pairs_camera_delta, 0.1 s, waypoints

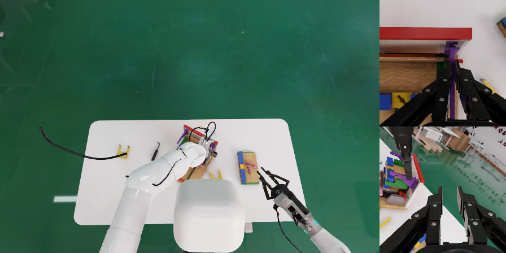R 306 192 1117, -56 -68 48, 66 -71 -23, 21. L 102 115 1339, 24 3 97, 87 45 -22, 6. Camera 1393, 1 -47 -88

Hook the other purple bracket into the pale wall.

R: position x=+0 y=+0 z=+0 rotation rx=-0.1 ry=+0.0 rz=+0.2 grip=+1 | L: position x=+1 y=+0 z=-1 rotation rx=+0.3 ry=+0.3 rz=+0.1 grip=-6
